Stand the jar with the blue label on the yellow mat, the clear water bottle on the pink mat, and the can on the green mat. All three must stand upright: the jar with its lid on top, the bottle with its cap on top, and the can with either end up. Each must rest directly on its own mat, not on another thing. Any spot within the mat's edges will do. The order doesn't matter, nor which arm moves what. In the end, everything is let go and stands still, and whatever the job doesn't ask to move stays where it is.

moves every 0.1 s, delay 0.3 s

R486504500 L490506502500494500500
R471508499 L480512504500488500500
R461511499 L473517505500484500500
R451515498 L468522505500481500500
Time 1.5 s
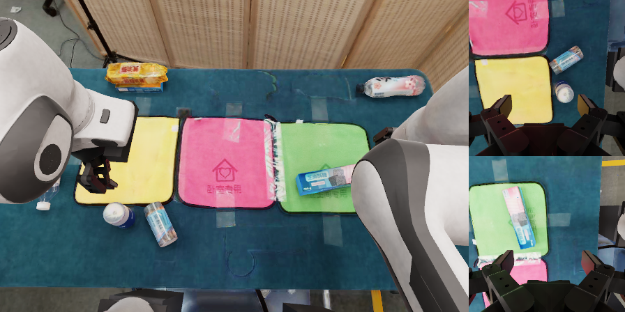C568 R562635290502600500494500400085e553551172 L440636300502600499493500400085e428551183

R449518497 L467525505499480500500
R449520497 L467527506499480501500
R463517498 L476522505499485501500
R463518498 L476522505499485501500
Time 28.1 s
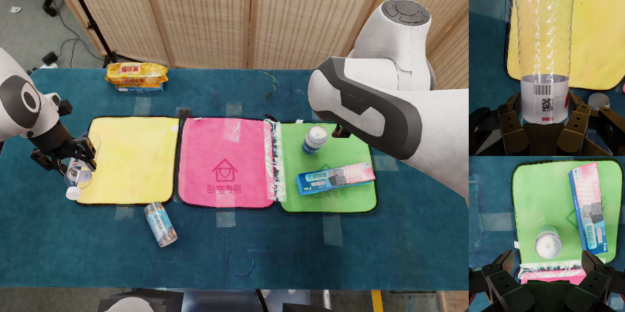C568 R559665340500600500493500400085e558548234 L398682311519591463596491525059e422549248

L550500518484492488490
L548500518485492488490
L550499518485492488490
L553498518484492488490
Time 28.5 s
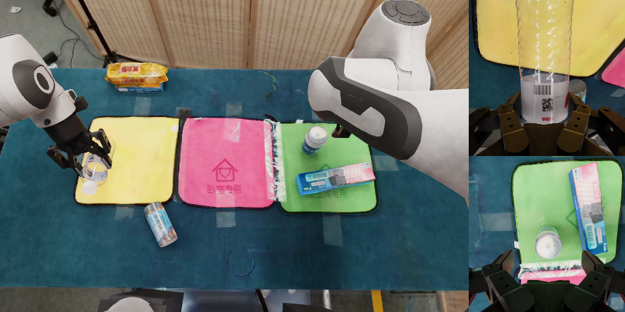C568 R559665340500600500493500400085e558548234 L410678311527583451594489533059e423551253

L550498518485492488490
L552498518485492488490
L554497518484492487490
L551497518485492487490
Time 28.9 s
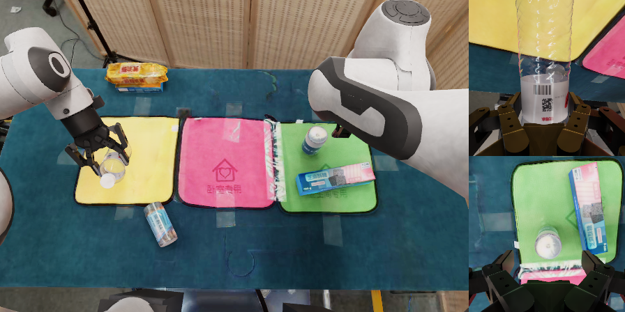C568 R559665340500600500493500400085e558548234 L422675311536572440590490541059e423554259

L553497518485491487490
L555496519484491487490
L552496518485491487490
L553496518485491487490
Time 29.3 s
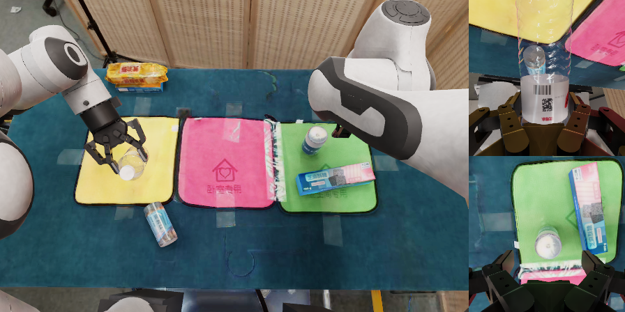C568 R559665340500600500493500400085e558548234 L435672312544559432587491549059e424558265

L555495519484491486490
L552495518485491487490
L553494518485491486490
L554494519484491486490
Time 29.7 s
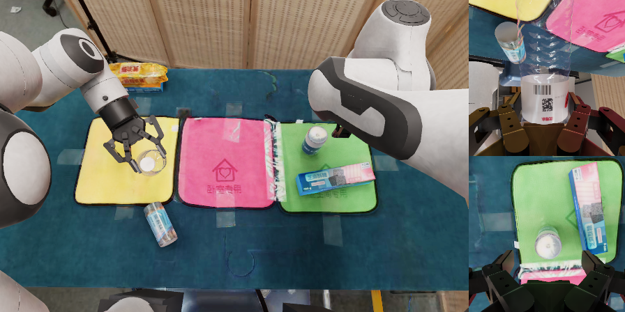C568 R559665340500600500493500400085e558548234 L448668312552545428583494556059e425562270

L551494518485491486490
L553498519484491486490
L553502519484490486490
L550505519485491487490
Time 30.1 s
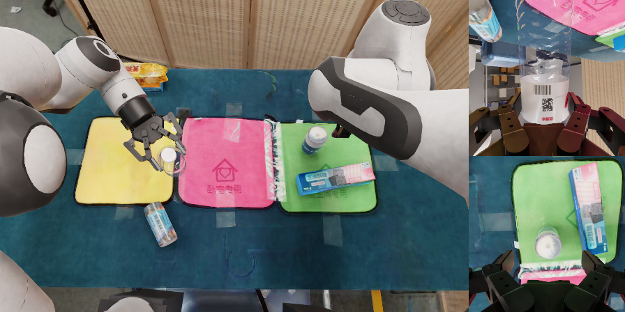C568 R559665340500600500493500400085e558548234 L461665312560529426578498562059e426566275

L538515518490492489490
L526521518494494490490
L517523518497495491490
L513522519499494492490
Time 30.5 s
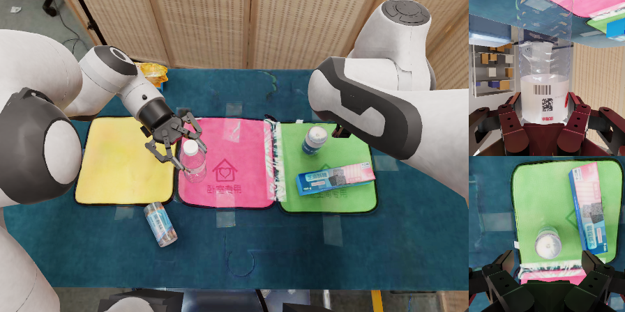C568 R559665340500600500493500400085e558548234 L473664313566514426574503567059e427571279

L513519520500494492490
L513517520501494492490
L513516519501494492490
L513516519502495492490
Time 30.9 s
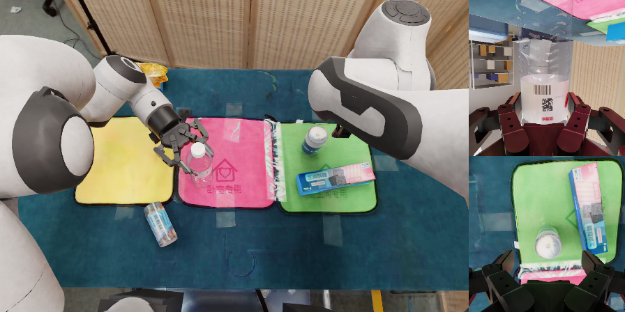C568 R559665340500600500493500400085e558548234 L476670312566509426574505567059e428575283

L514516519502495492490
L514516518502495492490
L514514518502495492490
L514512517502495492490
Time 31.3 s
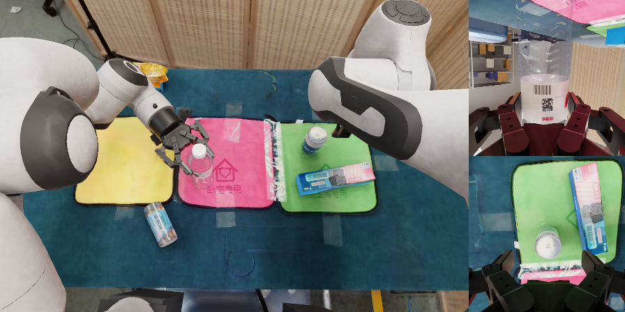C568 R559665340500600500493500400085e558548234 L476672313567509426574506567059e428578285

L513510517503495492490
L513508517503495492490
L513507517503495492490
L513507516503495492490
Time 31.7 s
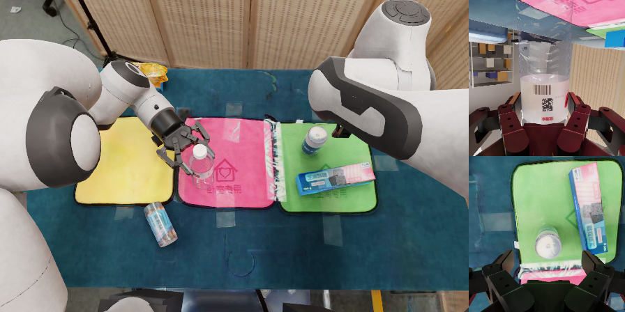C568 R559665340500600500493500400085e558548234 L476674313567508426574507567059e428579286

L513507516503495492490
L513508516503495492490
L513508516503495492490
L513508516503495492490
L513508516503495492490
L513508516503495492490
L511507514502495493490
L507506509501497495490
L502504505500498497490
L500501503
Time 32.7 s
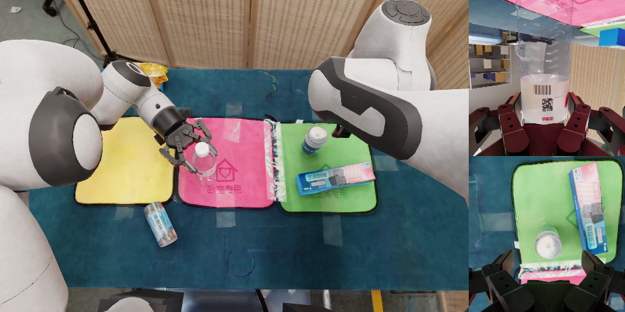C568 R559665341500600500493500400085e558548234 L478675316569507428572503569059e428581287

L500500503
L500500503
L500500503
L500500502
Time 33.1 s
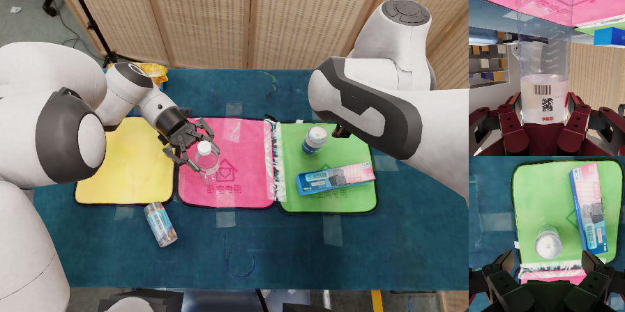C568 R559665341500600500493500400085e558548234 L480676317570506428572501570059e428583288

L500500502501499499527
L499500502501499499527
L499500502501499499527
L499500502500499499519
L499500501500499499506
hold
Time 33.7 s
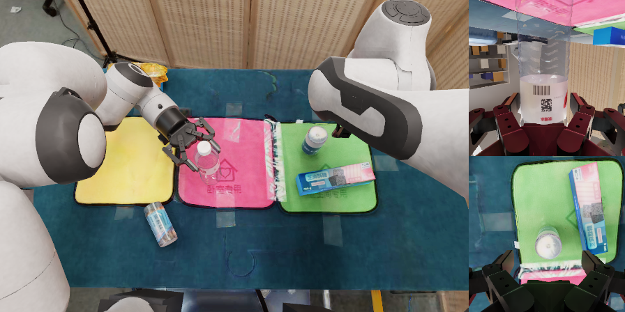C568 R559665341500600500493500400085e558548234 L480676317570506429571501570072e428583288

hold
hold
L499498501
L499498501
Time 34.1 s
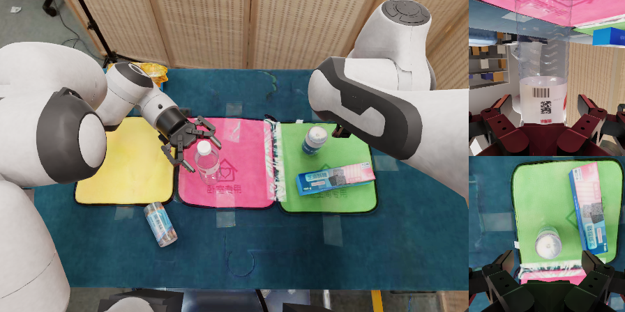C568 R559665341500600500493500400085e558548234 L480677317570506429571500570085e427583288

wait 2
L490496510
L480493520
L479493519
L469494520502502503500
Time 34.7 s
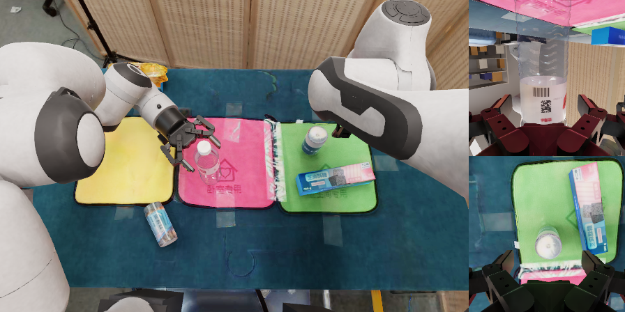C568 R559665341500600500493500400085e558548234 L479676318571505429571500571085e427583288

L462497518504504506500
L461498515504505508500
L454499508508508511500
L450501501511509514500
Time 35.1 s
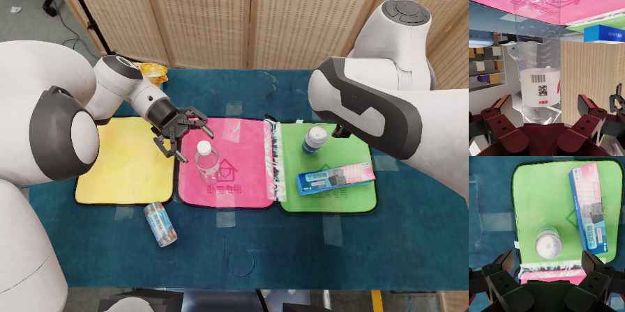C568 R559665341500600500493500400085e558548234 L474674324573507431569497572085e424584289

L455501496511509513500
L454501489514509514500
L453501483516509515500
L458500481515508514500
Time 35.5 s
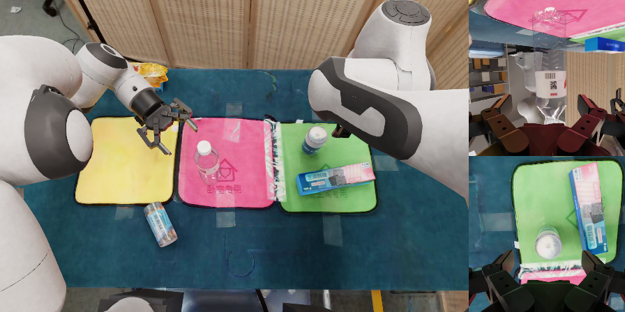C568 R559665341500600500493500400085e558548234 L462675328569517430571497570085e422584288

L461502470516508515500
L464504460517508516500
L471505459515508514500
L479506450515509514500
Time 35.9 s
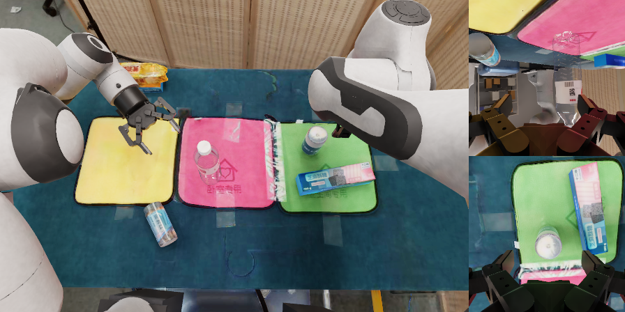C568 R559665341500600500493500400085e558548234 L450677328563534430575495566085e422579285

L484507445516509515500
L488507448515508514500
L491507445516509514500
L492506446516509514500
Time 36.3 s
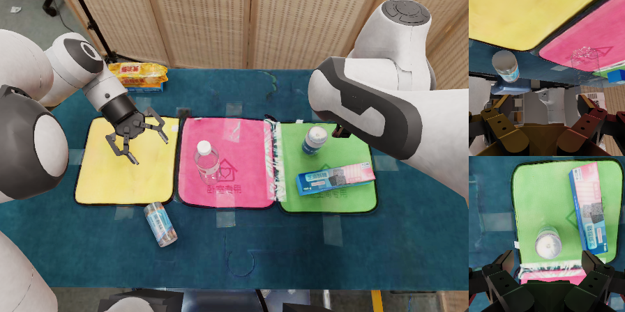C568 R559665341500600500493500400085e558548234 L443681321555551434579495561085e423569277

L492506448515508514500
L493502458511507510500
L492500463510506509500
L491500468509506508500
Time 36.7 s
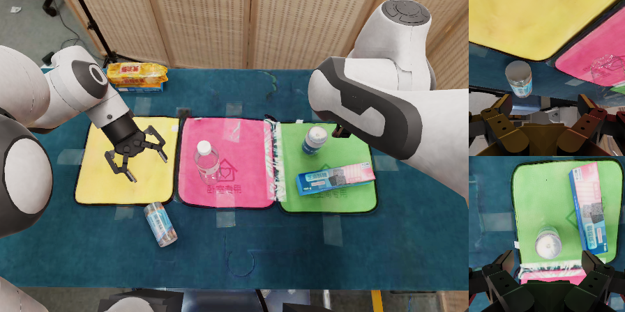C568 R559665341500600500493500400085e558548234 L442685310545565439582496557085e427559266

L490501471509506508500
L492501473508506508500
L492499475507506507500
L493498478506505506500
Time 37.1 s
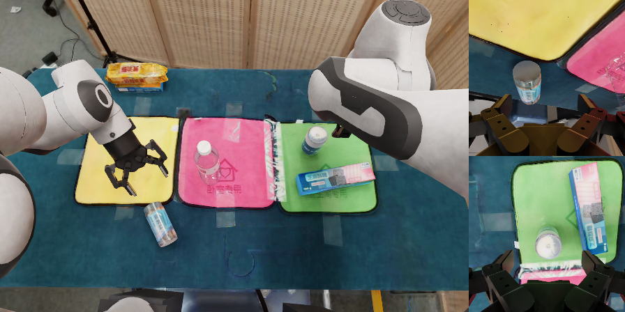C568 R559665341500600500493500400085e558548234 L442688302539573444584497554085e429553257

L493498479506505506500
L493498480506505506500
L493498480506505506500
L494497483505504505500
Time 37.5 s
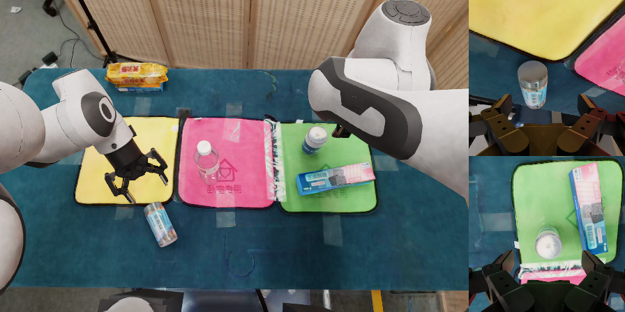C568 R559665341500600500493500400085e558548234 L442689298535577447585498552085e430551252

L494495486504504505500
L494495489503504504500
L494495491502503504500
L494495491502503504500
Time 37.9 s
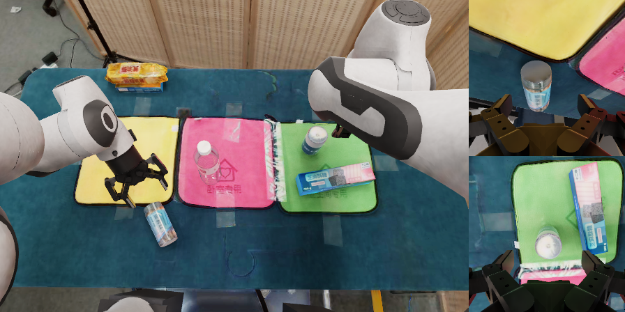C568 R559665341500600500493500400085e558548234 L441690295532580449586498551085e430549250

L494495491502503504500
L494495491502503504500
L494495491502503504500
L494495491502503504500
L495495492502502503500
L497495494
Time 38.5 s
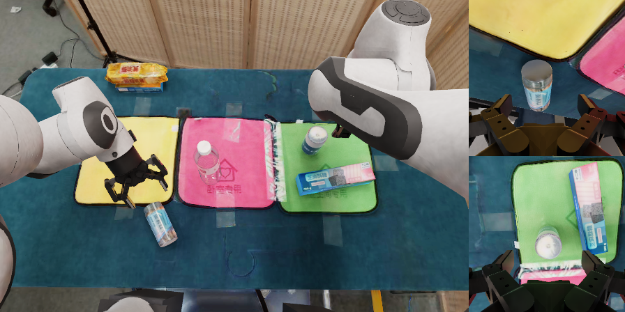C568 R559665341500600500493500400085e558548234 L441690295532580449586498551085e430549248

L498497496
L498499498
L498501499
L498501500
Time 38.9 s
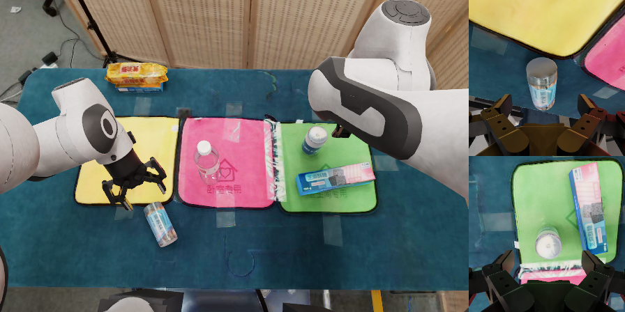C568 R559665341500600500493500400085e558548234 L440689293529582450588499548085e430548246

L498501501
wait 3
L503513493
L506525484
L507526483
L510531480
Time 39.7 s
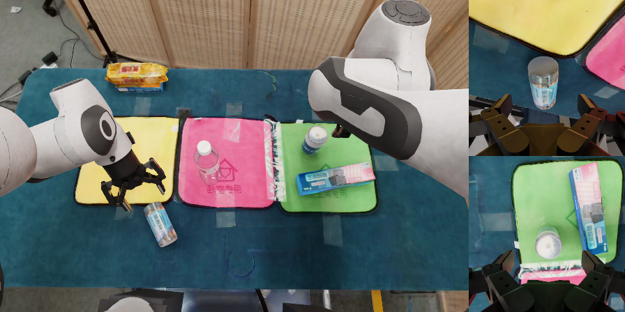C568 R559665341500600500493500400085e558548234 L440689293528582450587499548085e430547244

L513534482
L514535485
L516535486498498497500
L515532489498498497500
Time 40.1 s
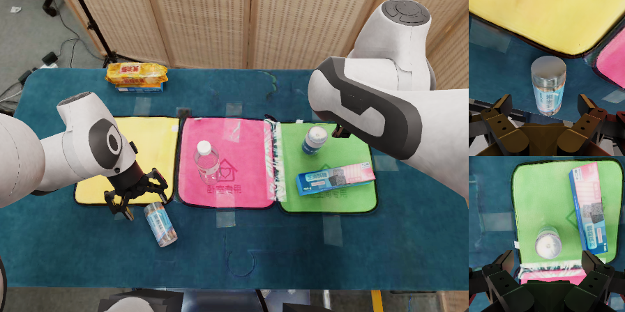C568 R559665341500600500493500400085e558548234 L440694287526583451588501548085e431547245

L514528492499499496500
L513524494499499496500
L512521496499499496500
L510516498499499496460
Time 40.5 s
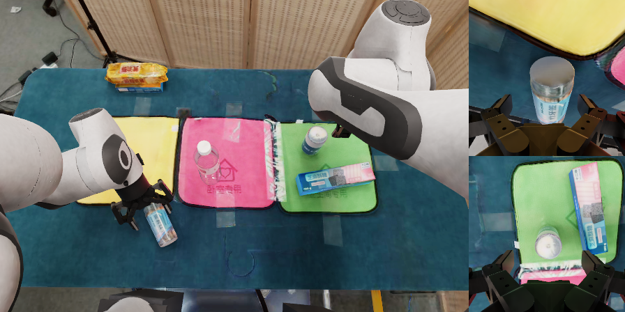C568 R559665341500600500493500400085e558548234 L443701282525583450588503548085e432549249

L509513500499499495460
L509510501500499495460
L508509502500499495460
L508509502500499496460
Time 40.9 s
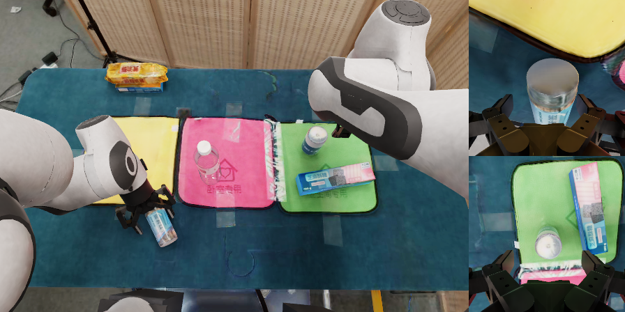C568 R559665341500600500493500400085e558548234 L444705281524583450587503548075e433550252

L508509502500499496460
L508509502500499496460
L508509502500499496490
L508509502500499496490
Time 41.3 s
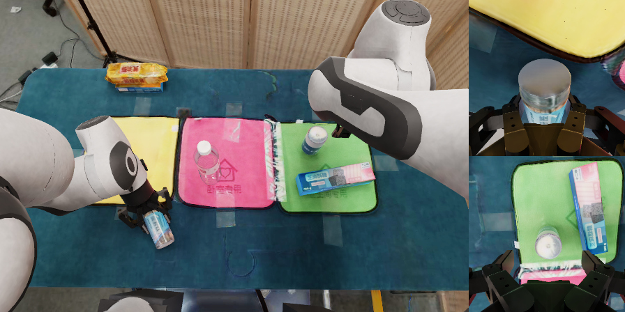C568 R559665341500600500493500400085e558548234 L444705280525583450587503548051e433550252

L507509501499499496490
L507509501499499497490
L506499501499499497490
L506489501499499497490
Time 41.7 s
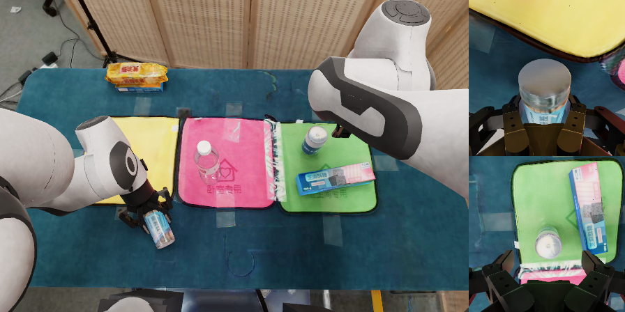C568 R559665341500600500493500400085e558548234 L444705281525583450587502549051e433550252

L506474501499499497490
L506459501499500497490
L505461502
L503468503
L499480501
L497489497
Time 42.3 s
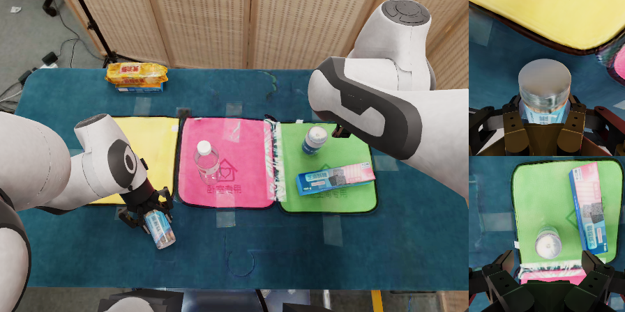C568 R559665341500600500493500400085e558548234 L446701280527582449588501548051e433549249

L496494495
L496495494
L496495496
L496494497
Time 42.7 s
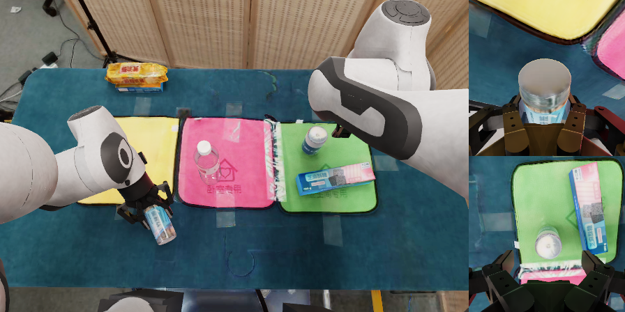C568 R559665341500600500493500400085e558548234 L447696282528583451588499548051e432547243

L496494497
L496494497
L496494497
L496494497
L497494497
L497494498
L498495500
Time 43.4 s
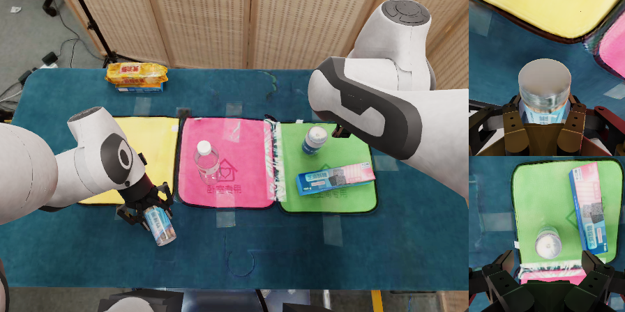C568 R559665341500600500493500400085e558548234 L447696282528582451588499548051e432547243

L499495500
L499496500
L499496500
L499496500
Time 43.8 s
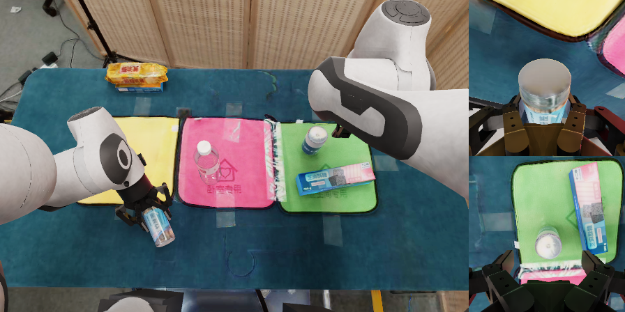C568 R559665341500600500493500400085e558548234 L446696281528582450588500548051e432547243

L499496500
L499496500
L499496501
L499497501
L499498501
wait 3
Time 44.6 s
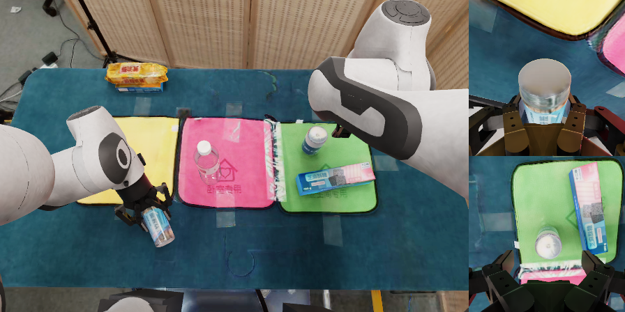C568 R559665341500600500493500400085e558548234 L446695281528582450587500548051e432547242

L496498507506504498490
L492497514513509496490
L489496521519513494490
L487495523522515493490
L487495521523516493490
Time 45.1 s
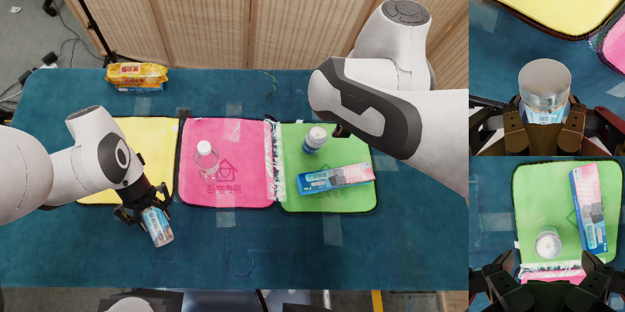C568 R559665341500600500493500400085e558548234 L445695281527582450588499548051e432546241

L487495520523517493490
L488495520524517493490
L489496520524517493490
L490496521524516492490
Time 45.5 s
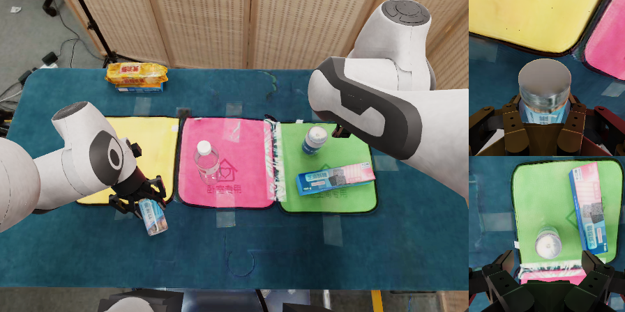C568 R559665341500600500493500400085e558548234 L442693289526589463593487534051e431545237

L491496521523516492490
L491495522523516492490
L491495522523515492490
L491495523524515492490
